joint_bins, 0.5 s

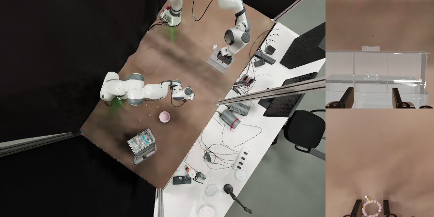R joints 17 43 15 -98 -17 139 -24, 581 -189 13, 1 0 -100, 89 -45 1, 30. L joints -2 37 -22 -81 15 116 64, 685 312 179, 0 0 -100, -100 0 0, 54. Camera 500 -452 1294, -2 3 -100, 82 57 0

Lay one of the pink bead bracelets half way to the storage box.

127 120 129 126 130 124 127 0 128 128 128 128 128 128 128 154
